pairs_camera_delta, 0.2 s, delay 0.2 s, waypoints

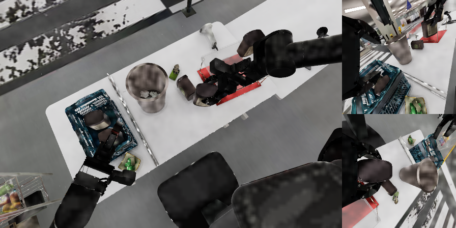R 149 -90 819, -54 26 80, 8 -93 35, 65. L -219 58 729, 9 -60 79, -50 66 56, 96. Camera 956, 0 -30 -95

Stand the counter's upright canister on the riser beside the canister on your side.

R: position x=+25 y=-43 z=-32 rotation rx=+0.2 ry=-2.6 rz=-5.7 grip=-15 | L: position x=-13 y=-2 z=+21 rotation rx=-10.8 ry=-1.9 rz=-11.9 grip=-9
